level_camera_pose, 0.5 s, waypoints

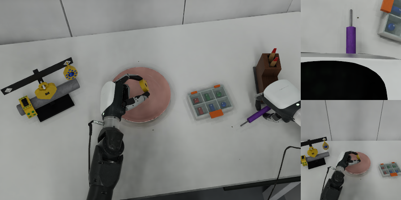R 345 1042 493, -37 93 -9, -55 -14 83, 15, tips -58 135 171, -52 172 165, -41 122 106, -58 127 97, -85 124 93. L -24 1023 572, 85 30 44, -41 -16 90, 42, tips -5 121 187, -6 183 181, 5 124 115, 23 129 113, 45 130 116. Camera 1093, 0 89 46, 100 0 0
R586761373463593491445486583015t500500500i500500500m500500500r500500500l500500500 L494756393585530544459484590042t500500500i500500500m500500500r500500500l500500500

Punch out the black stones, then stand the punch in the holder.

R551749395450575543452435559000t500499500 L494756393585530544459484590023t500499500
